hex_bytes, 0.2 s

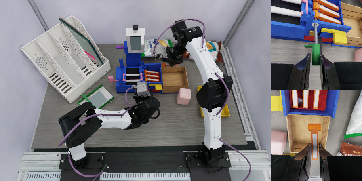R 166 770 591, -37 92 14, -8 -18 98, 12. L 39 855 448, 8 34 94, 96 -27 1, 15. Camera 964, -2 87 49, 100 2 0

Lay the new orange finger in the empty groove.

9348849727C382E80DFFF800800800800800800FFF
